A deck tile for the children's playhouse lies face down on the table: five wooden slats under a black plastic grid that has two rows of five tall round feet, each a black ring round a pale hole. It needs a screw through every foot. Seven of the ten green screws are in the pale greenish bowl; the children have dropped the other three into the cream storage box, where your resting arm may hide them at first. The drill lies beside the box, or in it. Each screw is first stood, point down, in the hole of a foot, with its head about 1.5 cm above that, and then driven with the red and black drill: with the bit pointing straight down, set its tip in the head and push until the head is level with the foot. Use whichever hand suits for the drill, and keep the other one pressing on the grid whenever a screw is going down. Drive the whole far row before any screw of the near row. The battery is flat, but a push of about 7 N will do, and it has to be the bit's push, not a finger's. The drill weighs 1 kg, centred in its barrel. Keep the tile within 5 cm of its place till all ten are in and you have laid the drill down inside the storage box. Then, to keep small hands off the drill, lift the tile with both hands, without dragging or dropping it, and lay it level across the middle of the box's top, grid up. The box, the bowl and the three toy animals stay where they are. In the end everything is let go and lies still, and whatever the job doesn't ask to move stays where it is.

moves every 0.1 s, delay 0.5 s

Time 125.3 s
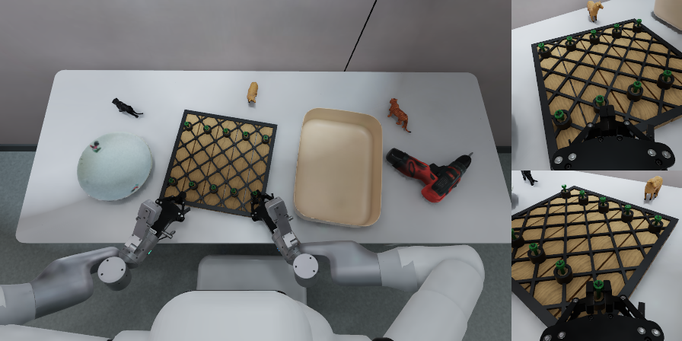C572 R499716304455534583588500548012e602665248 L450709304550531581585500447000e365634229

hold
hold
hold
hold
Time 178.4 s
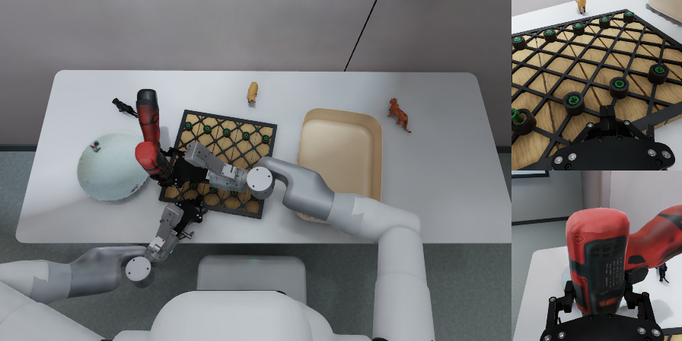C572 R437679315403509523523499597058e575669268 L461721305550529581585500447000e371647244

R502521502499501498490 L499506497
R503527502498501496490 L499506497
R503523501498501496490 L499506497
R502516500499500497490 L499506497
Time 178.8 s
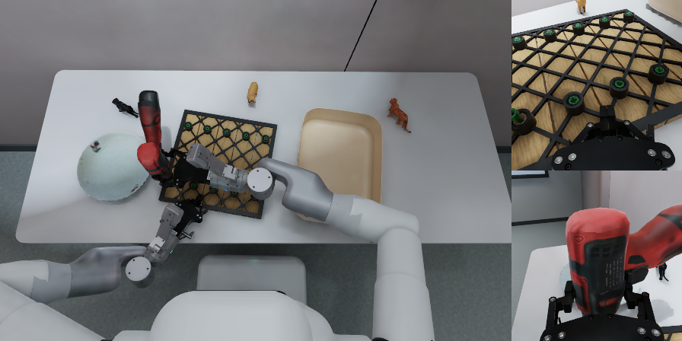C572 R438683315403510523523499597058e575670268 L461721305550529581585500447000e371647244

R502513499 L499506497
R502513499499501497490 L499506497
R502513499499501497490 L499506497
R502513499498500497490 L499506497
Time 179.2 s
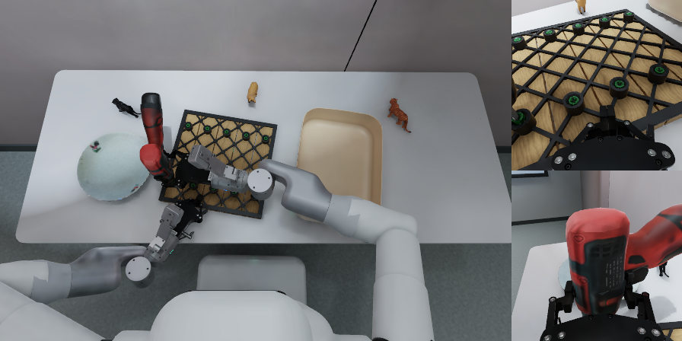C572 R438686316403510524524499597058e574670268 L461721305550529581585500447000e371647244

R502513499498500497490 L499506497
R502512500 L499506497
R502512500 L499506497
R502512500 L499506497
